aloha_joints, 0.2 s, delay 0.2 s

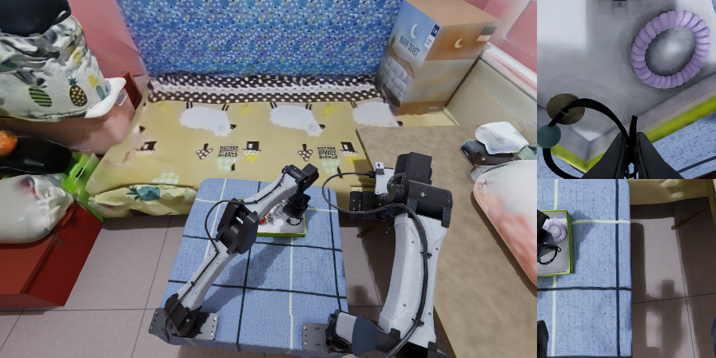R joints -14 76 99 -84 -6 -12, 273 -277 328, 49 -1 -87, 0 -100 1, 98. L joints -39 147 139 -76 8 -99, 390 -112 62, 0 -18 -98, 86 -50 9, 8. Camera -93 -17 869, 63 3 -78, 8 -100 2
[-0.673, 2.563, 2.423, -1.321, 0.142, -1.723, 0.08, -0.240, 1.331, 1.722, -1.458, -0.112, -0.212, 1.00]

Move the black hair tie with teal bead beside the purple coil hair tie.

[-0.678, 2.641, 2.397, -1.290, 0.153, -1.877, 0.02, -0.240, 1.331, 1.722, -1.458, -0.112, -0.212, 1.00]
